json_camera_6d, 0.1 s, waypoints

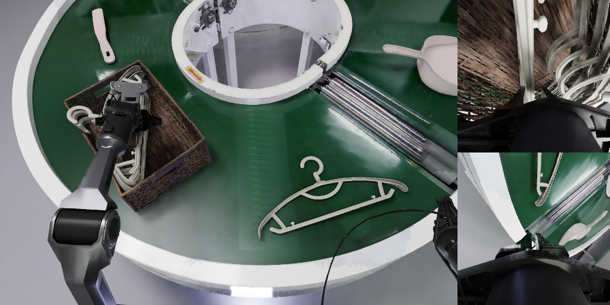R 426 147 674, 25 -18 95, -30 -95 -10, 5. L -253 -84 921, -22 -10 97, -98 -1 -22, 20. Camera 879, -7 -48 -87
{"right": {"position": [0.426, 0.147, 0.674], "rotation": [-0.919, 0.261, 0.294, -0.302, -0.948, -0.103], "gripper": 0.005}, "left": {"position": [-0.253, -0.084, 0.921], "rotation": [-0.035, 0.995, 0.091, -0.975, -0.015, -0.221], "gripper": 0.020}}

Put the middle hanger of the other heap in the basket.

{"right": {"position": [0.426, 0.147, 0.674], "rotation": [-0.923, 0.259, 0.284, -0.296, -0.950, -0.096], "gripper": 0.006}, "left": {"position": [-0.252, -0.086, 0.918], "rotation": [-0.034, 0.994, 0.108, -0.977, -0.011, -0.214], "gripper": 0.019}}
